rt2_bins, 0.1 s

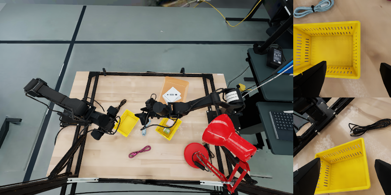R 6 64 143, 17 85 -49, 73 -44 -52, 60. L -84 217 145, -8 -43 -90, -84 52 -17, 60. Camera -262 14 928, 42 1 -91, 2 -100 0

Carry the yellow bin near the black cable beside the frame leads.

1 128 128 128 128 128 128 63 128 128 128 128 128 128 63
